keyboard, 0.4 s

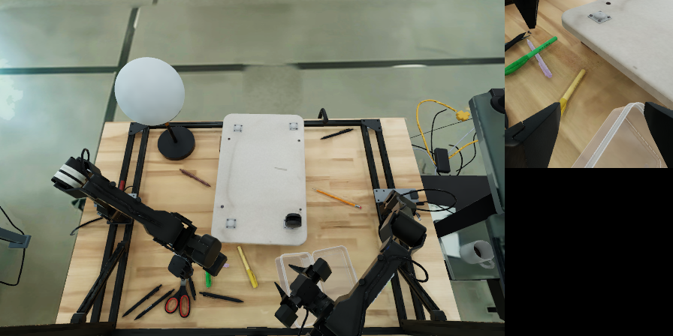R 78 877 95, -62 51 59, 67 -5 74, 57. L -154 933 162, 23 97 -8, 80 -23 -55, 12. Camera 1023, -1 90 44, 100 1 0

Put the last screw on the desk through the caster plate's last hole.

L> a69 f26 w16 i13 e25 l3 x1
